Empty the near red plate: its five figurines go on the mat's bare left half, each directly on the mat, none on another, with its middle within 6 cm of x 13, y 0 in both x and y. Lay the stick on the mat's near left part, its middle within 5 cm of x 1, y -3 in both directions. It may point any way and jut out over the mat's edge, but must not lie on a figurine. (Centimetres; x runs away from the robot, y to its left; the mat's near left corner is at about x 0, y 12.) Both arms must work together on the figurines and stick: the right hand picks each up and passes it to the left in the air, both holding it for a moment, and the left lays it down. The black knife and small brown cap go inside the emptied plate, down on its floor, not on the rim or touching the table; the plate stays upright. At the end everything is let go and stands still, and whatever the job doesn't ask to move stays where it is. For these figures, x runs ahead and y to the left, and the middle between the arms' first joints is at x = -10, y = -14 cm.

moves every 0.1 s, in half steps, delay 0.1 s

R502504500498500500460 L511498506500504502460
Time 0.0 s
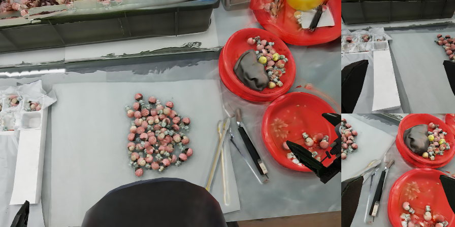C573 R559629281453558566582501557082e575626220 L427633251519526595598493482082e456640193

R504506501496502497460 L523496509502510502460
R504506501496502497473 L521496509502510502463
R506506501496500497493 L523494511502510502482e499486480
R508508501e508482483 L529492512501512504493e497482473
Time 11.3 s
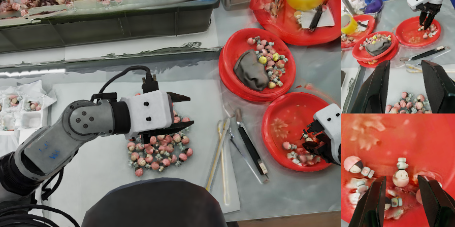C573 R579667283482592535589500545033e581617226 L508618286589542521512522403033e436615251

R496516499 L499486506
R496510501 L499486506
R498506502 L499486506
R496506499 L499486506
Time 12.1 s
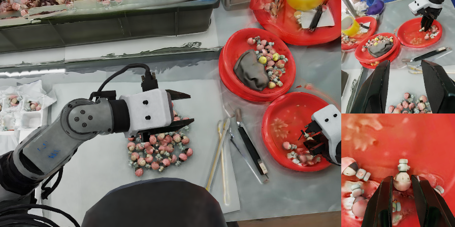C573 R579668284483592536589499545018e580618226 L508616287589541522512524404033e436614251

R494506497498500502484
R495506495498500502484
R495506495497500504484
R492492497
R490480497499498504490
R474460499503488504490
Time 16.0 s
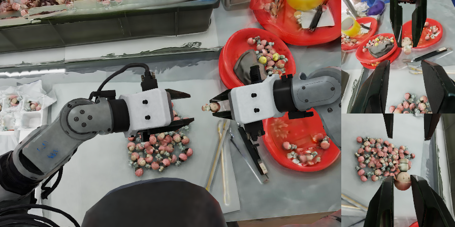C573 R517621288424564506482470594017e579606251 L508616287589541522512525404033e436614251

R496494501
R498494502
R498494502
R498494502
R498494502
R498496502
R496494501
R496494501
R498496502
R498496502
R498494502
R498494502
R496494501
R498496502 L506502501500500500493
R498496502 L510504501500500500493
R498494502 L514508500500500500495
R496494501 L514510500
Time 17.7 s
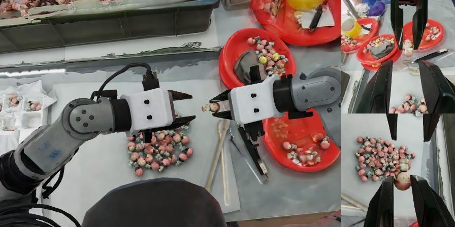C573 R517621288424564506482470594016e579606251 L509616287589540522513525404027e437614252

R496494501 L514510500
R498494502 L512510500
R498494502 L512510500
R498494502 L510510499
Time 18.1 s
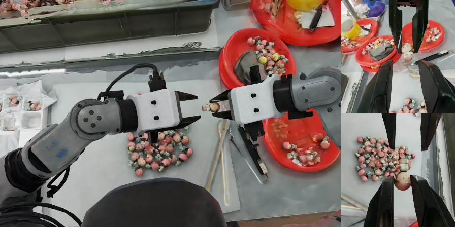C573 R517621288424564506482470594016e579606251 L511616288589540522513525404027e438615253

R496494501 L508508499
R498494502 L506506501
R498496502 L508508501
R498494502 L510508501
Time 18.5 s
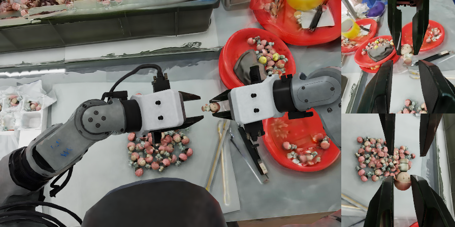C573 R517621288424564506482470594016e579606251 L513617288589540522513525404027e439615253

R496494501 L512508502
R498494502 L512508500
R498496502 L510508499
R498494502 L508508499
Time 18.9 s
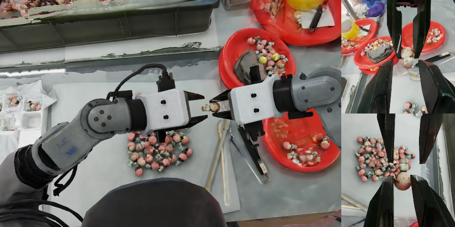C573 R517621288424564506482470594016e579606251 L514618288589540522513525404027e440616254

R498494502 L508508501
R498496502 L506506501
R498496502 L504506499
R498494502 L504504499
